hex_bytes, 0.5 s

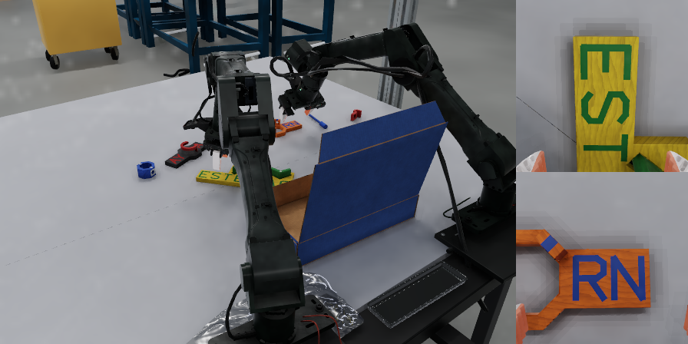R 109 570 1291, -25 86 43, 86 0 51, 83. L -93 563 1009, -13 99 4, 23 0 97, 61. Camera 625, 0 51 86, 100 0 0

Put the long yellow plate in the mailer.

8088067FF80080080013380A8098418187ED8054FA
